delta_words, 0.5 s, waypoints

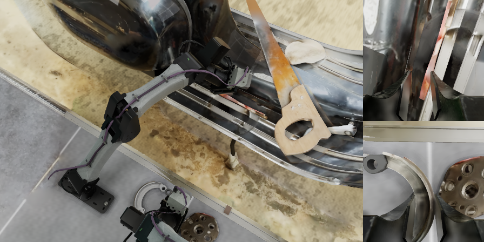R -16 1072 119, 41 74 53, 84 -9 -54, 27. L 175 956 528, 77 63 -5, -25 23 -94, 30. Camera 1336, 0 92 39, 100 0 0

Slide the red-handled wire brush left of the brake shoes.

R down 1 tipaway 0 close 19 L left 1 down 13 near 7 tipnear 3 tipleft 1 close 1
